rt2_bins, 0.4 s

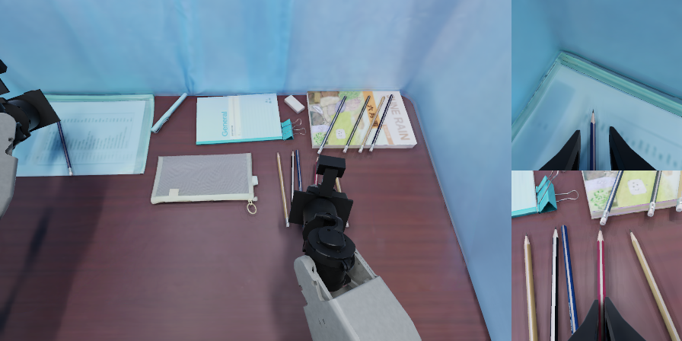R 451 -198 38, 75 -15 -65, -18 -98 1, 5. L 626 403 85, 68 35 -64, 45 -89 -1, 23. Camera 250 -69 553, 43 -1 -90, -1 -100 0

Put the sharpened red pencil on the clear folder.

0 139 154 152 128 127 142 255 86 117 132 130 121 117 75
